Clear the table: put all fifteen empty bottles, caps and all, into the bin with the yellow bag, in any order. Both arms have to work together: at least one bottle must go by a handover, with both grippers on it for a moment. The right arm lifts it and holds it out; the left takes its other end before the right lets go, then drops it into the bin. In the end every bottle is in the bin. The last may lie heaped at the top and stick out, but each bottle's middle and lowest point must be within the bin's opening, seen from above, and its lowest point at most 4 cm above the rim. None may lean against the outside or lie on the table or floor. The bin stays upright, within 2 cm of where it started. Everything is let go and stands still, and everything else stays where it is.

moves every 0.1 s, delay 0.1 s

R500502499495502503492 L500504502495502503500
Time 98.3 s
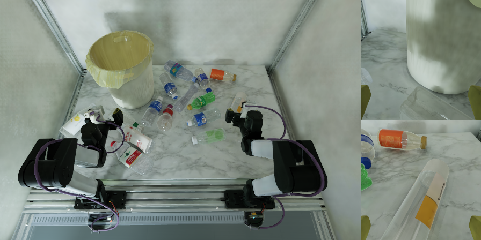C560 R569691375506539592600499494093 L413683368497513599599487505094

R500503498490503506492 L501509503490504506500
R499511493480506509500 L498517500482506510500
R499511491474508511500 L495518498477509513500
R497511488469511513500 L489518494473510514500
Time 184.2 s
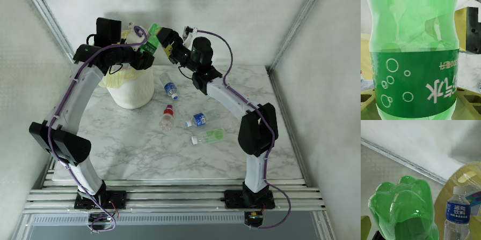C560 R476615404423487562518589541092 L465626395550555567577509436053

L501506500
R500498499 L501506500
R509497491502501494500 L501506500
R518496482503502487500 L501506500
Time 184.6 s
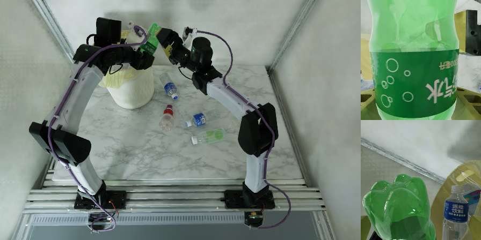C560 R476616404422489562519590540092 L465626395550555567577508437053

R531514471500503476500 L491494506501495499490
R543528462497503467500 L480481512503488498490
R553539463497504460500 L459461520510479494490
R555548467496503456500 L441443525517471492490
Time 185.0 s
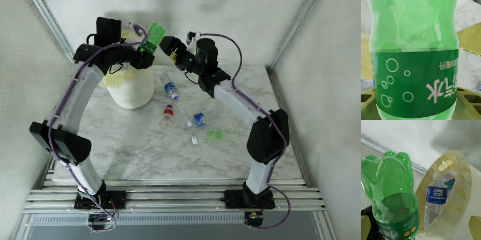C560 R483621397423507564538585537092 L464624396549554569579507439053

R541566485495501455500 L419447532521465490490
R528581501494500455500 L405448534525461488490
R515586516494499456500 L408469526523464489490
R508583526495499458500 L416485519520468491490
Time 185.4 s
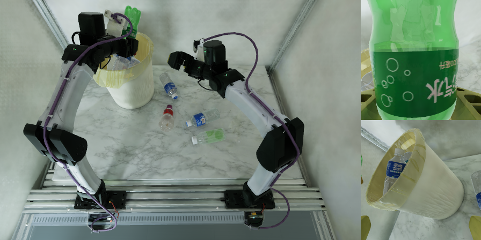C560 R493636393431538562567566534092 L444618407529540587594506465053

R504580530497498460500 L434505514512475494490
R503577528497497461500 L446516512507480496490
R500575526498495462500 L461509505504486498490
R497575525498494463500 L470505500503490500490
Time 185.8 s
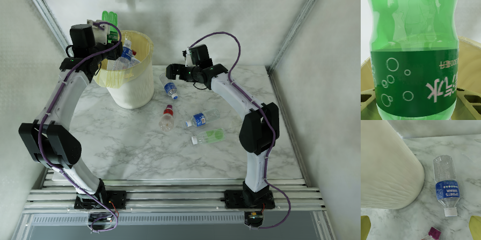C560 R492661403448563557585540534092 L426628412512536593599502487053

R496573522498494466500 L481498498502494501490
R497569520497495470500 L488498498500496502490
R497557515498496476500 L490495497500497502490
R498546512498497481500 L490494497500497502490
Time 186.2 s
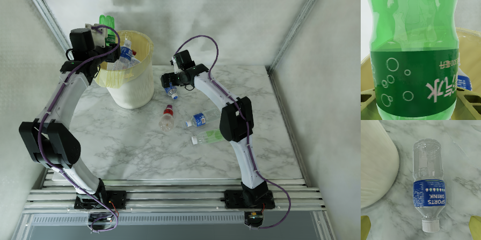C560 R487683412463577552590517539092 L424631413510536593599501489053

R500532507499498487500 L490495497500497502490
R500522505500499492500 L489494497500496502490
R502509500500500495500 L489494497500496502490
R502498500501501498500 L489495497500496502490
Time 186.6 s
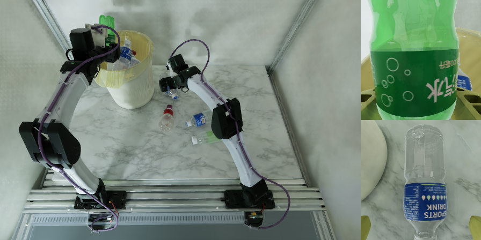C560 R485692414468581550591510541092 L424631413510537593599501489053

R502497500 L490494497501497502490
R502498500 L491494497501497501490
R502498500 L493493498
R502498500 L497493498
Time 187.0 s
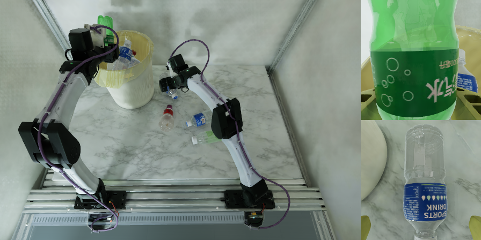C560 R485692414468581550590510541092 L422632413507537592600501491053

R502498500 L499493498
R502498500 L500493498
R502498500 L500494498
R502498499 L500494498
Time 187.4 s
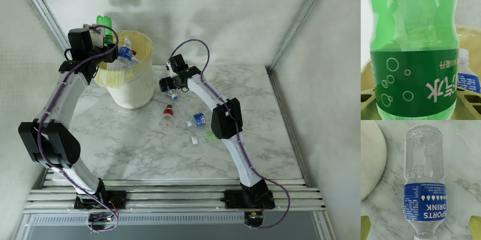C560 R486692414469581550591510541092 L421632413506537592600502492053

R501498499 L500494498
R501498499 L500494498
R501498499 L501495499
R501498500 L501497499
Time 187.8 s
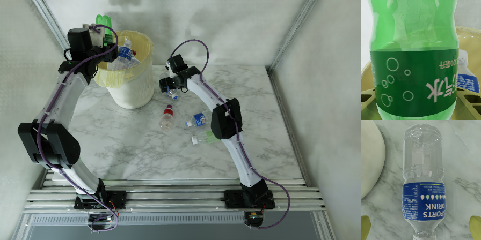C560 R486692414470581550591508541092 L421631412506537593600502492053

R501498500
R500498500
R500498500
R500497500
R500497500
R500497500
R500497500
R500498500
R500497500
R500498500
R500497500
R500498500
R500498500
R495506507502499502500 L500500500500500500540
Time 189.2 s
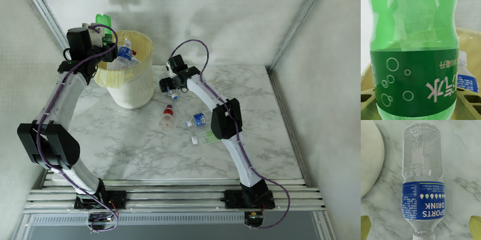C560 R486692414470581550591508540092 L421630412506536593600502492053

R491514514504498503500 L500501501500500500540
R490530515504498502500 L500500501500500500533
R490547515502498501500
R493562510 L503489488501504494500
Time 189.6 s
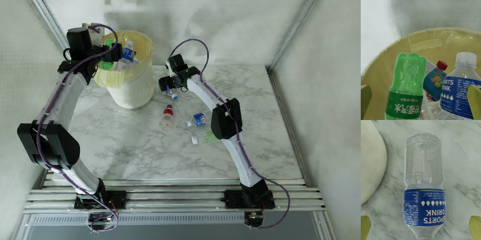C560 R484690416468578554591508541092 L421630412506536593600502492091

R497575504495498498500 L506477475502507488500
R500574499493499497500 L501476456497507478500
R500563499494499498500 L498484443491506469500
R500550498495499498500 L502487436484503459500
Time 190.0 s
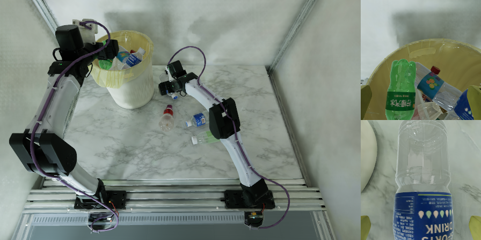C560 R484702417469579552591508542092 L420619404512530595599494489091

R501543498496499499500 L510490435478501453500
R500539498496499499492 L526501453473499451500
R501538497495499499492 L535505470470498452500
R500534498496499499489 L543505485473498459500
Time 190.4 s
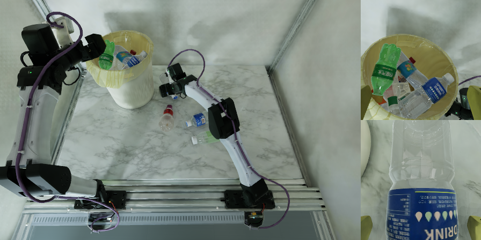C560 R484705417469580552591508542087 L420608387523531592590456493091

R500533498496499499493 L549506494475499465500
R500533498496499499489 L549511502478502473500
R500530497496499499492 L541515508480502480500
R500515498497499499460 L528520510484502488500
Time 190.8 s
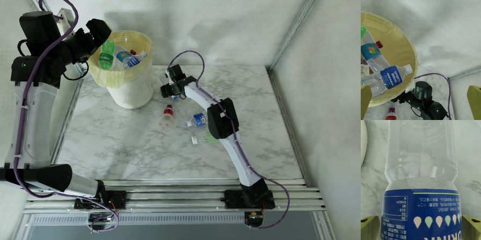C560 R484709417470580551591507542073 L434599382535532588572431497091

R499495500500500501460 L521521511487502493500
R498489501500500502460 L512522508490502497500
R498488500500500502460 L507521507493502499500
R498462505506503506460 L505521506493501500500
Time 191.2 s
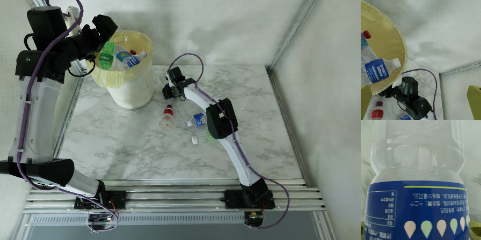C560 R484712417471581550591507542059 L439599383539534586568426498091

R499435510511506509490 L505521506493501500500
R506417508513509512490 L505521506493501500500
R511399505516512514490 L505521506493501500500
R518382501518513516490 L505522507493501500500
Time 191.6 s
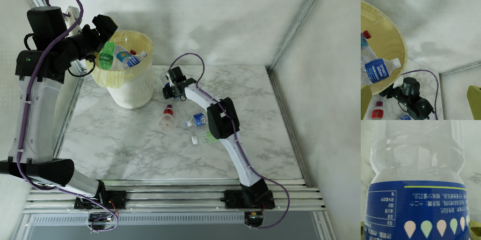C560 R485708416470580552591509540059 L439599383539534586568426498091

R523374499520514517490 L505521506493501500500
R524376493520513516490 L504519506494501500500
R526382489520511516490 L502515505495500500500
R521389482519508514490 L501510503497500499500
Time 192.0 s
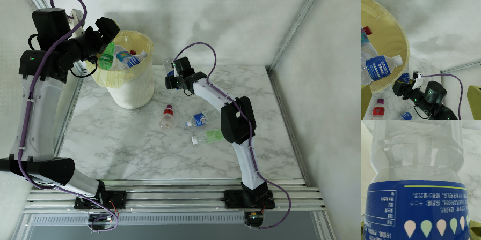C560 R490680412466569564593515533059 L440602384539537584568427501091

R518393476518505513490 L501504501
R508388471519500512490
R500383466520495511490 L500496499
R481406466516488507490 L500495499
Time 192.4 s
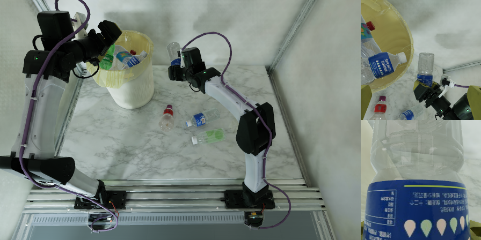C560 R494655406461556573592520534059 L440605385539539583568427503091

R462433465512482502490 L500496499
R446446463510477499490 L500496499
R438451461509474498490 L500496500
R436458465509474498490 L500496500
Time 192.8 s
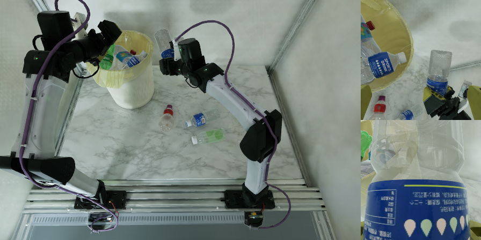C560 R482636397448545572585517550059 L440605385539539583567426503091

R438468469508476498490 L500496499
R449481476506481499490 L500496499
R458486482505485499490 L500496500
R472489488503490500490 L500496500
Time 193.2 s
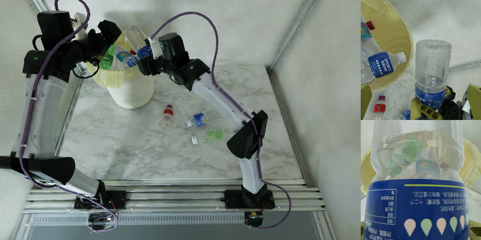C560 R462628389433540563572511569059 L440605385539539583567426503091

R482487492503494502490 L500496500
R496482492502497503490 L500496499
R504475493503500504490 L500497499
R504475493503500504490 L500497499
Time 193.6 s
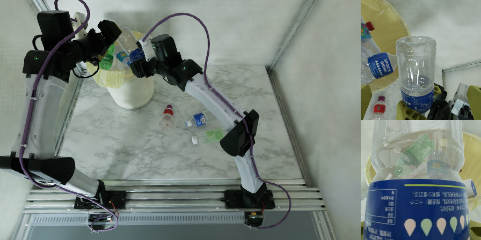C560 R457630389431541560568510572059 L440605385539539583567426503091

R504475493503500504490 L500498499
R504475493502500504490 L500498499
R504475493503500504490 L500498499
R504475493503500504490
R504475493503500504490
R504476493503500504490
R504476494503500504490
R504478494502500504490
R503484496501500503490
R501495499
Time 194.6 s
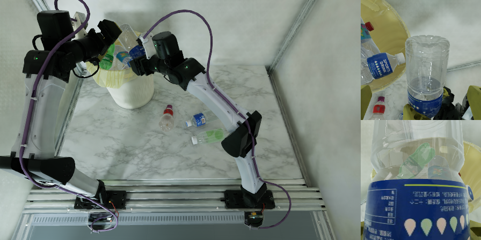C560 R458624387430537561568510573059 L440604385539539583567426502091

R499504501
R498510501
R498510502
R498509502
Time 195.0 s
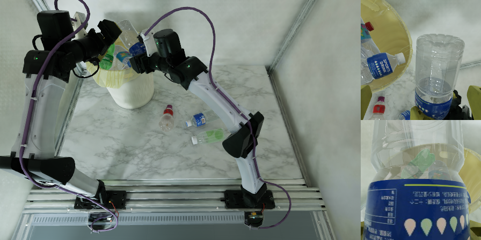C560 R458621387429536561568510573059 L440604385539539583567426502091

R498508502
R498508502
R498508502
R498507502
R498507502
R498507502
R498507502
R498507502
R498507502
R498507502
R499506502
R499505502
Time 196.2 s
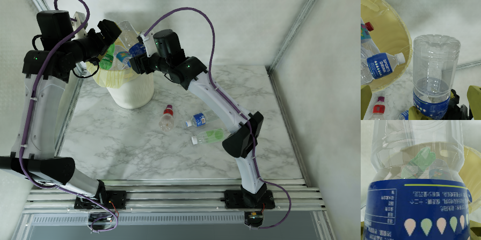C560 R458622387429536561568511573059 L440604385539538583567426502091

R500502501
hold
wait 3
L504496508500499500500
L509492517501497500500
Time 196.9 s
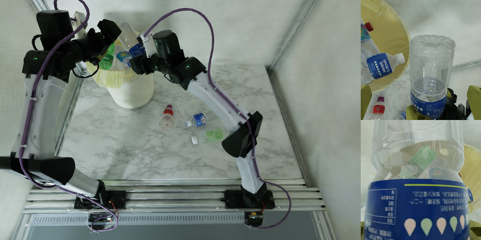C560 R458623387429537560568511573059 L440604385540538584567426502091

L517496529
L523515541496498500500
L520531549493497501500
L516536549494497501500
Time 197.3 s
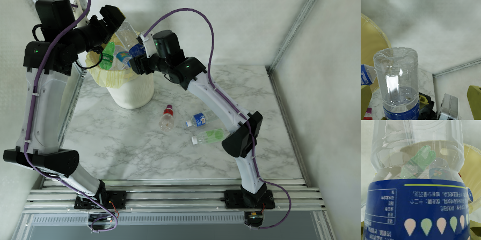C560 R458623387429537560568511573059 L447595389542530585566425494091

L511531541495497501500
L508523533497497501500
L507518526
R498500498 L508518522
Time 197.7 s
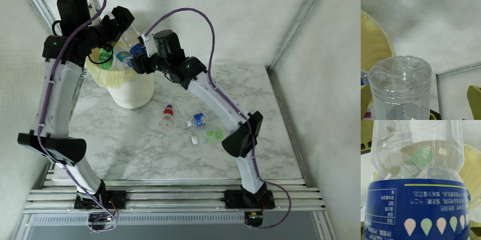C560 R458623388430537561569511572059 L449601398541534584566425498091

R498500497 L506522516496499501460
R498500497 L505525512495500502460
R497503496 L508524510495502501460
R496505494 L512520507496504500460
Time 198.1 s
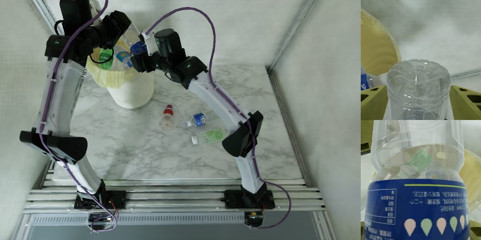C560 R459622389430535562569511571059 L448603400537536586568426501057

R497505494 L512520507496504500460
R497504494 L512520507496504500460
R497504495 L511519506496504500460
R497504495 L511519506496504500490
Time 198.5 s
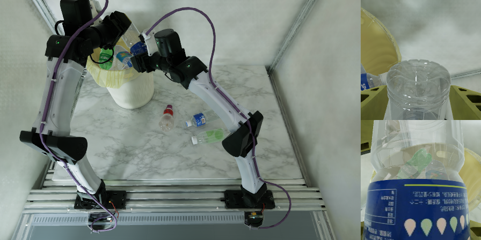C560 R459622388430536562569512571059 L448603400537536585567426502057

R496502495 L510516506497504501490
R496499496502498500490 L509512505498504501490
R495498496502497500535 L509511505498504501490
R496498496502497500535 L509511504498504501490
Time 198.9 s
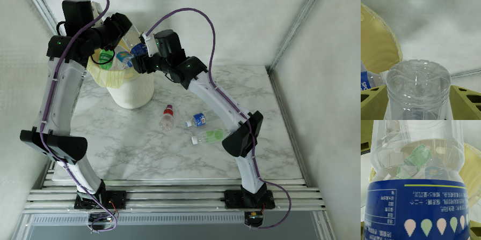C560 R459624388431538562570512571061 L448605400538537585567426503057

R496496496502498500529 L508509504498503501490
R504493504502501502500 L500506504
R504490505502502503500 L499504503
R503489505502502504500 L499503502
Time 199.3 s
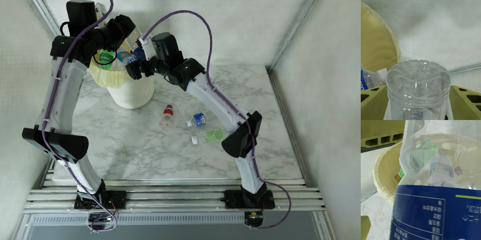C560 R457626386430540559567510573093 L451607401541539583568427500057

R502486504502502504500
R516474497502505505500 L498500500
R529462491503508506500 L498499500
R550466482500513504500 L491484506507497502490
R568468475498517502500 L480467512515495505490
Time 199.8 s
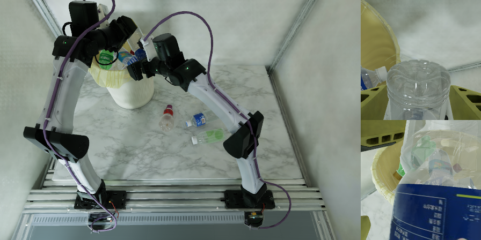C560 R460627385431542559568510572093 L453608400543539581568427499057

R586474472497521500500 L459454529524490510490
R598485476496524498500 L445445541531487515490
R604504482494527495500 L428451558535481520490
R609519489493528493500 L420463568536478525490
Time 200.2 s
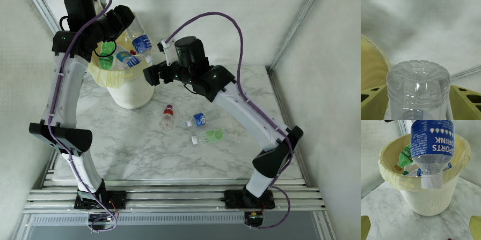C560 R480618371435541564574512566093 L448599409539526588572432488057

R609529490492529491500 L439494568529479525490
R609533487491528491500 L459517564523482523490
R607531484492528491500 L482526542514487516490
R606529481493527491500 L494524525509491510490
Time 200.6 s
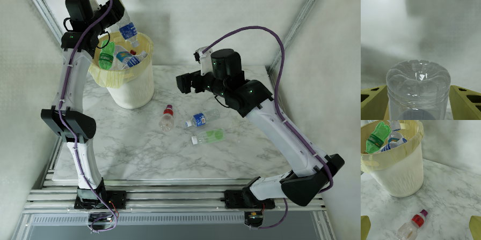C560 R509623366451547574586511550093 L434604431522512597586450487057

R604529480494527491500 L499514510505494506490
R603531478493527491500 L500506503503496504490
R601532478494528491500 L493495498503496503490
R598532476494528492500 L486491496502496502490
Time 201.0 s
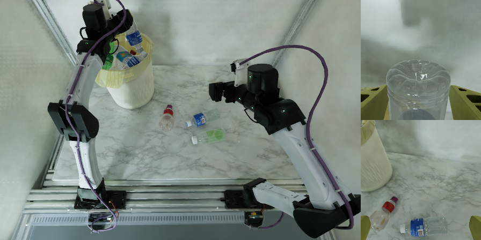C560 R539628360471549582595509528093 L438614436521513597588454487057

R595529476495529492500 L484491496501495502490
R593526477496529493500 L484490496502495502490
R588524478496529494500 L484490496502495502490
R583523478496528495500 L484490496501495502490
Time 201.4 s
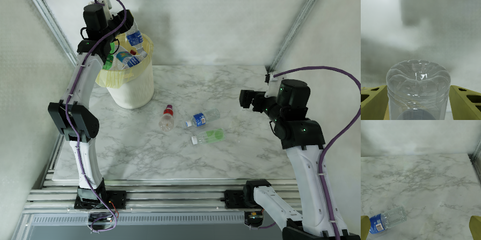C560 R568633354500549587600504498093 L438614436522513597588454487057

R569522481496525496500 L484490496502495502490
R559520483495522497500 L484491496502495502490
R542516487496517498500 L485491496501495502490
R533512488497514499500 L489491495501497501490
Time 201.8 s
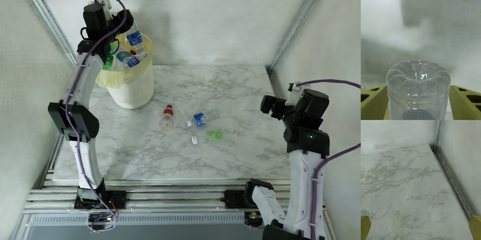C560 R589639350522551583597500474093 L438614436521513597588454488057

R521510491497510500500 L491491495
R515507492496508501500 L493491495
R511506493497507501500 L494491495
R511506493497507501500 L496491495
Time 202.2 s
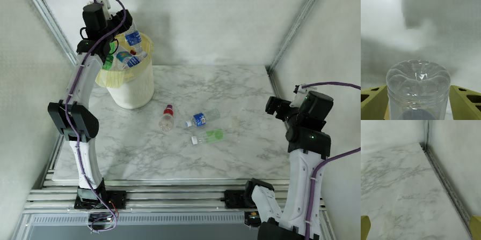C560 R593640349526552582595500469093 L436614436519514597589455489057

R511506493497507501500 L499491495
R511506493497506501500 L500493497
R509505494497506501500 L501497499
R507505495497505501500
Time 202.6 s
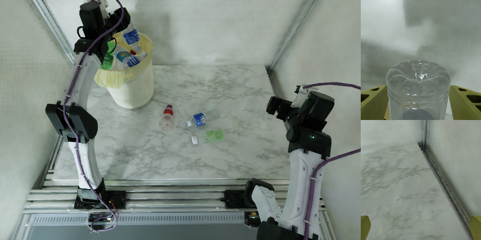C560 R594640348528552581595500467093 L435611434518513598589455489057

R503505496497503501500 L501502501
R503504496497503500500 L501502501
R503502497 L501502501
R502500498 L501502501
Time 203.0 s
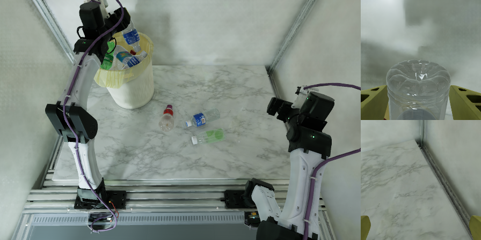C560 R595641347529554579594500465093 L435611434518513598589455490057

R501498500 L501502501
R500497500 L501502501
R500497501 L501502501
R499496501
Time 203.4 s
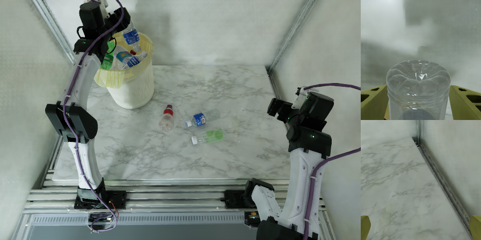C560 R596642347531555578593500464093 L435611434518513598589455490057

R499496501
R499496501 L500502501
R500497501
R500498501
hold
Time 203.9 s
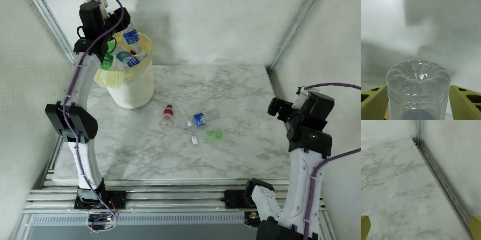C560 R596641347531555578593500464093 L435611434518513598589455490057

hold
hold
hold
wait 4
L500499501501500500537
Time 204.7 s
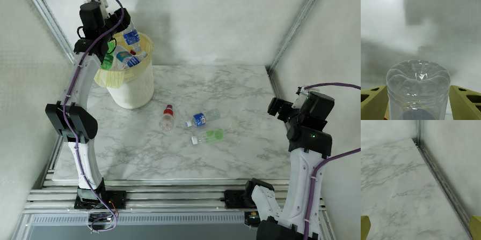C560 R596641347531555578593500464093 L435612434518513597589455490057

L500499501501500500537
L500499501501500500531
hold
hold
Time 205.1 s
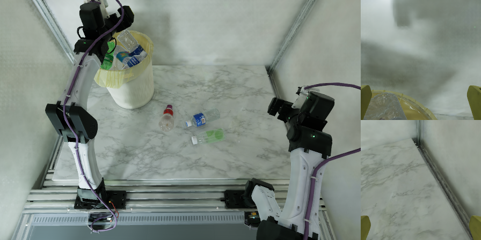C560 R596641347531555578593500464093 L435611434518512598589455489091

hold
hold
hold
hold
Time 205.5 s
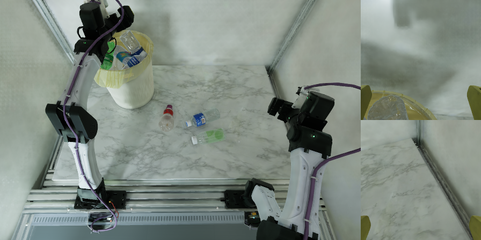C560 R596641347531555578593500464093 L435611435518512598589455489091

L505490484499503505500
L509478469499506509500
L519475451496510515500
L529472436495515519500
L544478427495519521500
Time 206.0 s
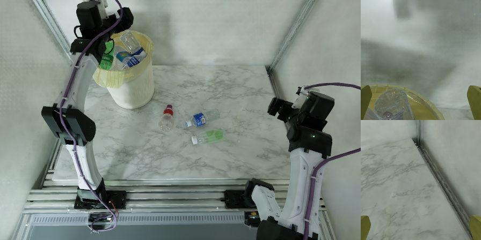C560 R596641347531555578593500464093 L436608428520516597592462488091

L558491426494523522500
L572514435492525521500
L575530444491526520500
L575550455489525519500
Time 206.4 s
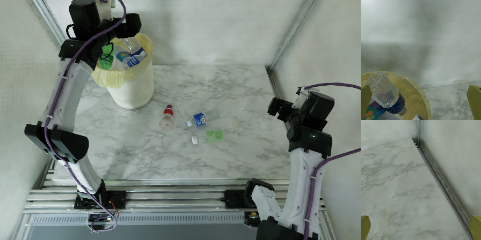C560 R596641347531555578593500464093 L451601408534521592593479470091

L573558461489525519500
L573567466489525518500
L574571468489526517500
L572569467491526515500
